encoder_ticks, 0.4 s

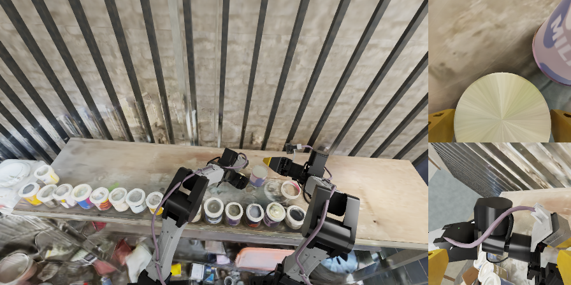R joints -25 99 55 9 -83 17, 393 -211 214, 51 86 -6, 51 -36 -78, 88. L joints -32 132 91 -14 15 9, 448 -118 19, 33 -51 -79, -74 -66 12, 73. Camera -105 36 872, 68 -4 -73, -5 -100 1
1760,3174,2678,2149,1100,2240,88,1688,3546,3079,1887,2223,2155,73

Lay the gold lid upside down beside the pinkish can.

1760,3174,2678,2149,1100,2240,88,1684,3546,3054,1936,2182,2197,62
